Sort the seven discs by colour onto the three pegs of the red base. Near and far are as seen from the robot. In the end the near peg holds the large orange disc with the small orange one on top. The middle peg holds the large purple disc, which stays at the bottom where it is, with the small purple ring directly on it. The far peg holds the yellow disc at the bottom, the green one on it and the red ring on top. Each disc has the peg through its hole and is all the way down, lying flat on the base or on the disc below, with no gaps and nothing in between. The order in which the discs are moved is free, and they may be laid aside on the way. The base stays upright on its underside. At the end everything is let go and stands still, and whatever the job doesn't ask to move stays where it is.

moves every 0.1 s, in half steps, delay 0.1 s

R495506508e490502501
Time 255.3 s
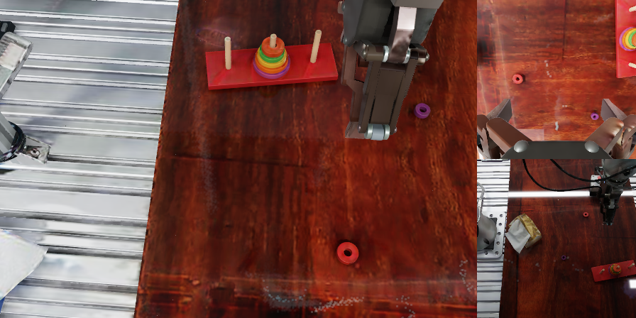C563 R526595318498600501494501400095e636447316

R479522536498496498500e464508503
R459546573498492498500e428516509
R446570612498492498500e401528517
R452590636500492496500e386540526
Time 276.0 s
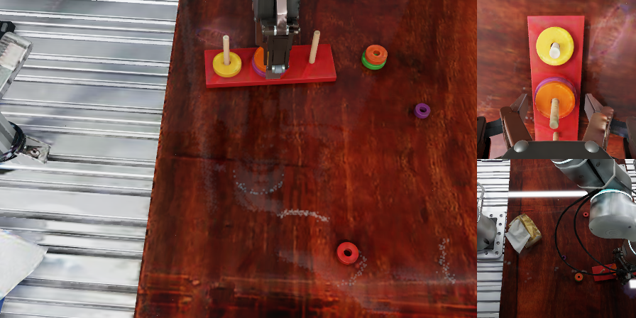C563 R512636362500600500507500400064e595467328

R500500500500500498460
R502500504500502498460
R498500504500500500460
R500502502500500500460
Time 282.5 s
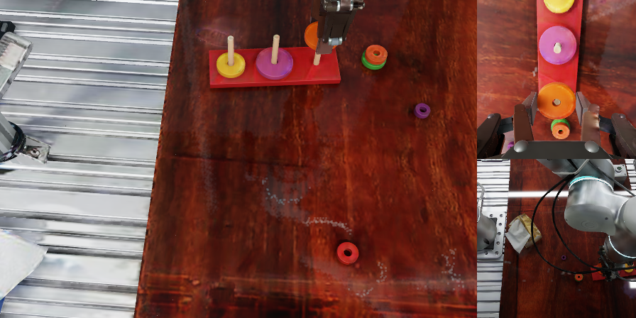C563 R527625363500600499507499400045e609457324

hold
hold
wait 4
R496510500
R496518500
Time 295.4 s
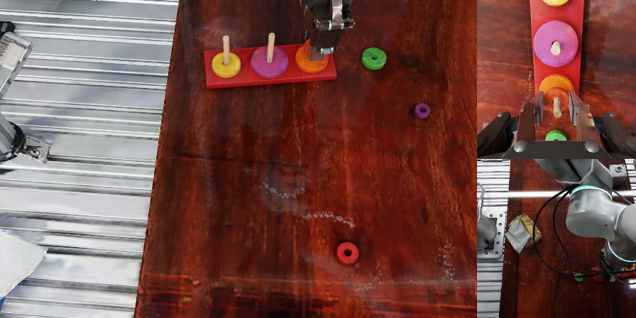C563 R527633364500600501509501400030e604460326

R504508500
R502508498
R502508498
R502508500
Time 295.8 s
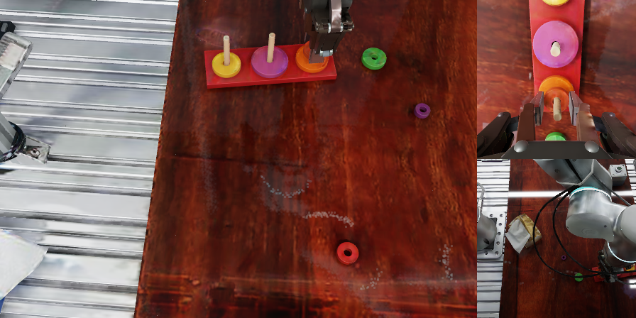C563 R527634364500600501509501400030e603461326

R502508500
R502508498
R502508498
R502506498
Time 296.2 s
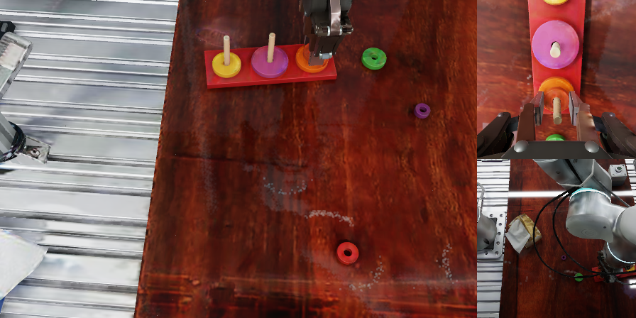C563 R527635364500600501509501400030e602461326

R504504498
hold
hold
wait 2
R500502500498500500521
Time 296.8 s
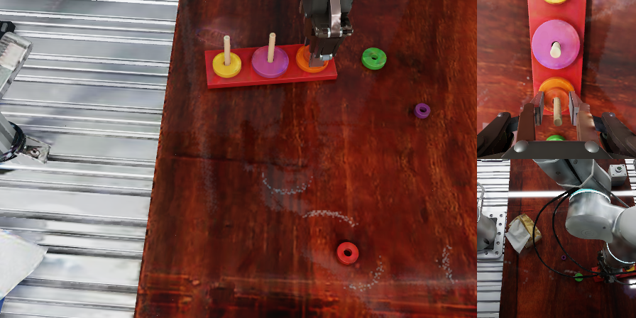C563 R527636364500600501509501400030e601462326

R500500500498500500521
R500488502500500500521
R498476500500500502513
R496458500
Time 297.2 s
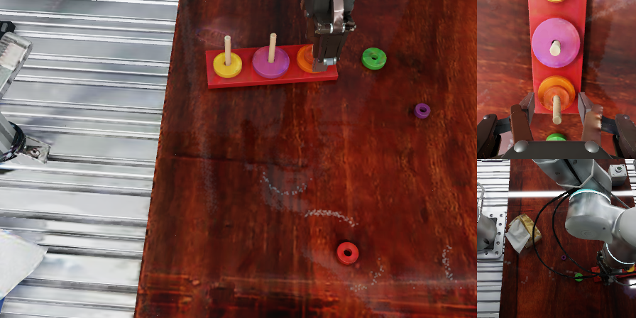C563 R527635364500600500509500400051e603461326

R498448500
R496448500
R494450500
R502458498
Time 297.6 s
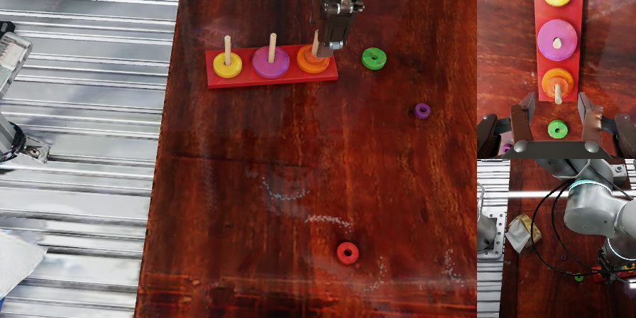C563 R528628363500600500509500400051e608458325

R506464496
R521468486
R531468480
R521480484
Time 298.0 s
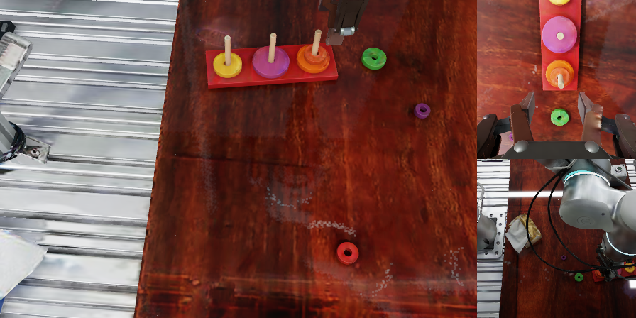C563 R531620362500600500508500400051e615454324

R508492493
hold
hold
hold
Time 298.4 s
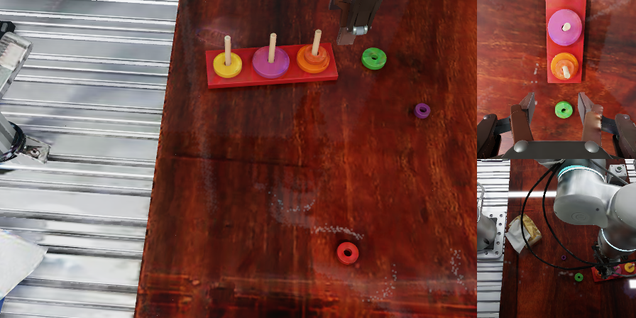C563 R533618361500600500509500400051e619453323

hold
R511510491e502500498
R542536471e504498496
R586566446e505496492
R631586424500498494500e507496489
R655586420499496492500e509496489
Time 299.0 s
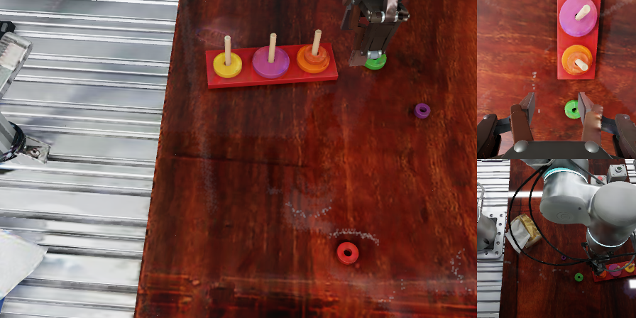C563 R540625355497600501508501400051e620452322

R647568431497496492500e509496491
R611544456498498494500e508496493
R555520480e504498498
R520506495
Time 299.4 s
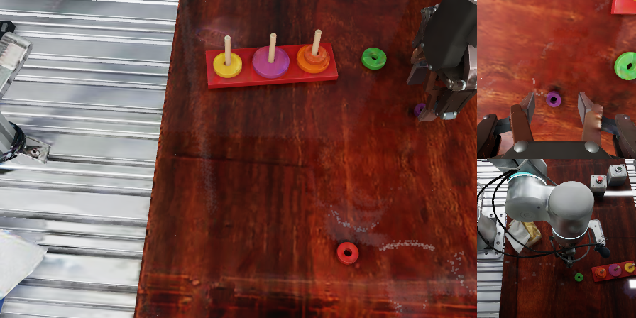C563 R562636344499600500510500400051e621451321

hold
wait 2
R500508500e488504501
R500524500e466512502
R506532500e458516503
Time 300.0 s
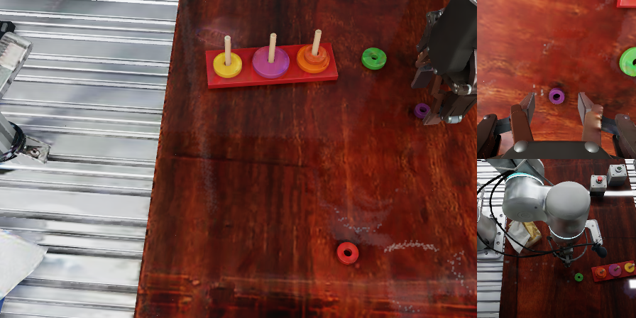C563 R562637343499600500510500400051e620452321

R510522501e472510502
R508510501
hold
hold
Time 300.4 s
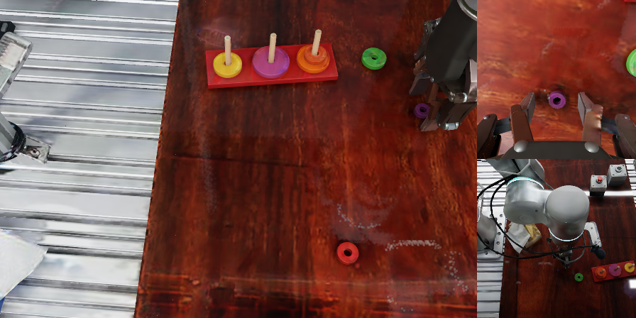C563 R563640343500600500510500400051e616453321

hold
R500500500500500500460
R500500500500500500460
R500500500500500500460
R500500500500500500470
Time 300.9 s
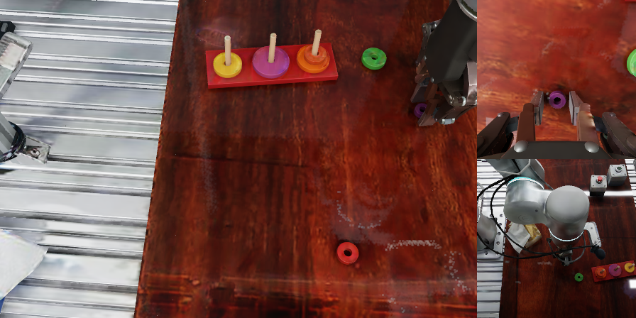C563 R563640343500600500510500400031e616453321

R500500500500500500481
R500500500500500500481
R500486500500500500481
R498472500
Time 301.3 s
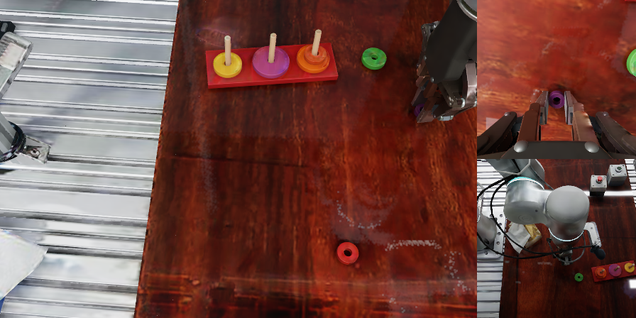C563 R563640343500600500510500400019e616453321

R484464505
R473462508
R455458515
R441452520
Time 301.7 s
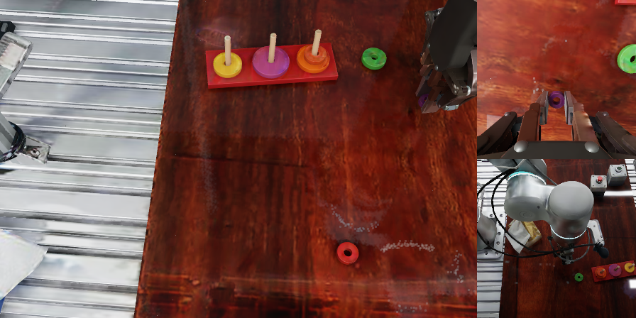C563 R562635344501600500510500401019e623451321

R422440528
R410432533
R408432533502504506490
R414436530502504504490
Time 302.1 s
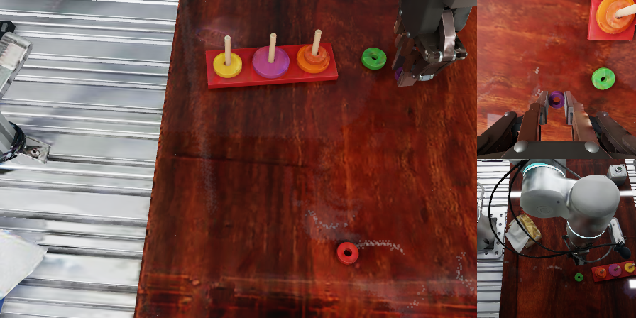C563 R553626348502600499511499401019e626450321

R447460520
R469480510
R496496504
hold
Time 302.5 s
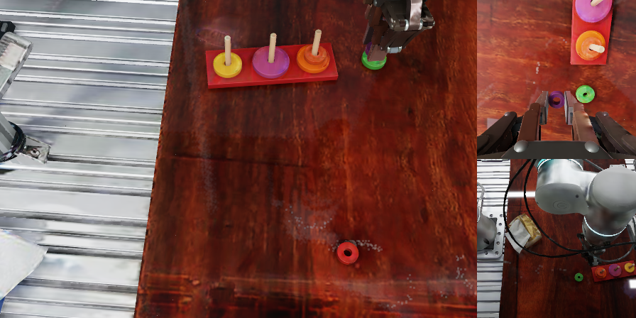C563 R542618351500600500509500400019e627450321

hold
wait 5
R492502499496498504490e498502504
R471508494491496513490e491504513
R449516494486496521490e480510526
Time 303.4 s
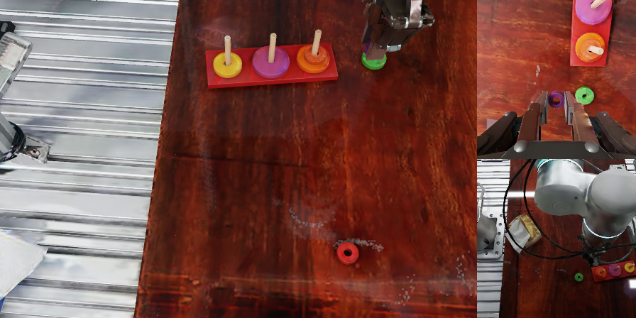C563 R540618352498600498511499401019e626450322

R432520497484496527490e471516538
R422516508484500533490e470520550
R421510522487502537490e474522560
R433506537491506537490e483524565
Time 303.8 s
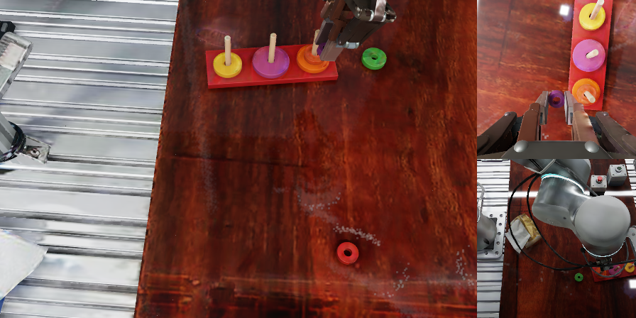C563 R527620352479597489515492401019e623452328

R447502544494510532490e489524565
R465500539498510524490e496520554
R480502522497508514490e498514534
R492502503496502506490e499506516
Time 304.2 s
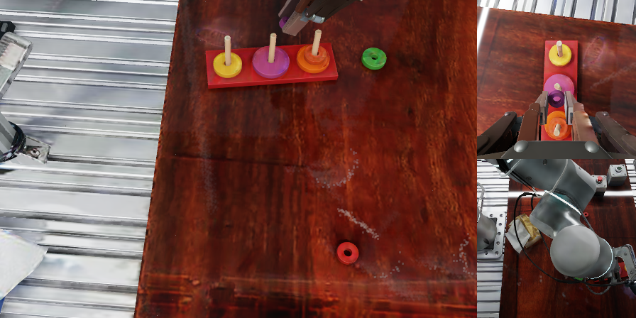C563 R516620363455589489511493401019e620456340

R496500496
R496500496
R498502496
hold
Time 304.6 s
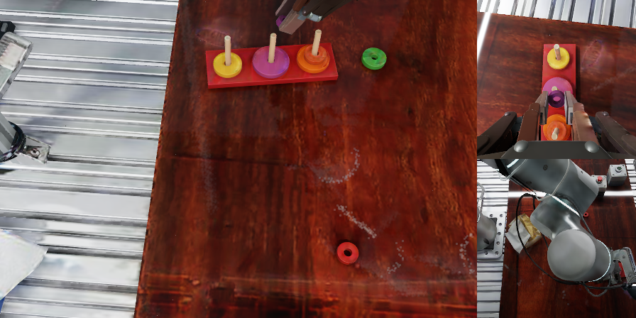C563 R515620363453588488511492401019e620457341

hold
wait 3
R498504498
R494508498
R494510496
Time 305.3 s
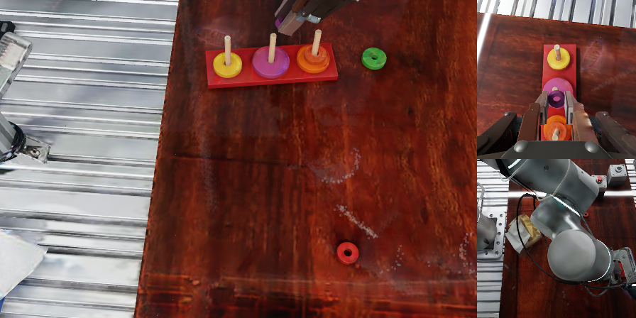C563 R515621363453587488511492401019e620457342

R494510496
R494510496
R494508496
R494508496
